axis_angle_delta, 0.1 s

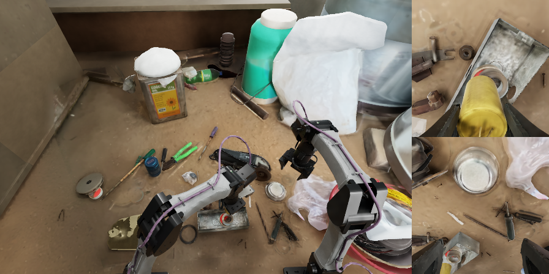R 340 -282 201, -8 8 -99, -71 -70 0, 65. L 243 -32 121, 4 -10 -99, -85 -53 1, 35. Camera -61 72 916, 64 -2 -77, -3 -100 -1

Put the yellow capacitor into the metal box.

right position: 0.0 0.0 0.0; gripper: 6.5
left position: -0.7 -2.1 0.4; rotation: 0.02 -0.26 0.97 4.2; gripper: 2.9
